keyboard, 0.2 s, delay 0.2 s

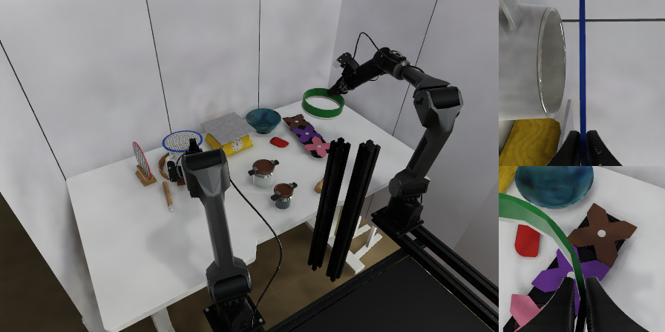R 291 616 1110, -59 71 39, 56 0 83, 6. L -191 731 934, -23 10 97, -3 -100 9, 3. Camera 848, 0 66 75, 100 0 0

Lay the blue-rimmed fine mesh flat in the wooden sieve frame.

R> x6 L> a3 s2 q1 x2
